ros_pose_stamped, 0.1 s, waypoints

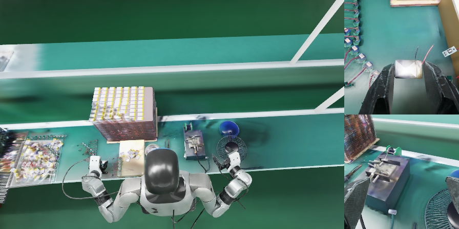R 164 -281 181, 89 38 -27, 38 -92 -5, 82. L 184 346 50, 74 -11 -66, -11 -99 4, 28. Camera -121 -16 1073, 50 -3 -86, -6 -100 0
right_pose: {position: {x: 0.1638, y: -0.2812, z: 0.1811}, orientation: {x: -0.783, y: -0.139, z: -0.590, w: 0.138}}
right_gripper: {position: 0.0822}
left_pose: {position: {x: 0.1839, y: 0.3462, z: 0.0498}, orientation: {x: 0.910, y: -0.042, z: 0.409, w: 0.041}}
left_gripper: {position: 0.0280}

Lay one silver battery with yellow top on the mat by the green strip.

right_pose: {position: {x: 0.1638, y: -0.2812, z: 0.1812}, orientation: {x: -0.783, y: -0.139, z: -0.590, w: 0.138}}
left_pose: {position: {x: 0.1508, y: 0.3522, z: 0.0364}, orientation: {x: 0.910, y: -0.050, z: 0.411, w: 0.033}}
left_gripper: {position: 0.0167}
